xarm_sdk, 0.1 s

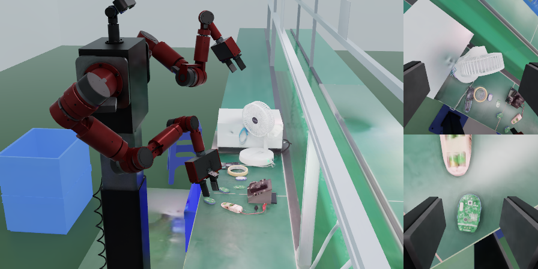R 382 -123 57, 26 -12 -96, -56 -83 -5, 47. L 462 406 431, 56 3 -83, 49 -81 31, 78. Camera 516 -1774 893, -10 93 -34, 99 10 0
right.set_servo_cartesian([381.5, -122.8, 56.9, -177.0, -16.7, -34.7])
right.set_gripper_position(510)
left.set_servo_cartesian([461.5, 406.4, 431.1, 159.4, -28.2, 41.2])
left.set_gripper_position(847)

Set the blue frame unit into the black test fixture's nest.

right.set_servo_cartesian([381.6, -116.3, 49.9, -179.9, -16.0, -41.1])
right.set_gripper_position(512)
left.set_gripper_position(846)
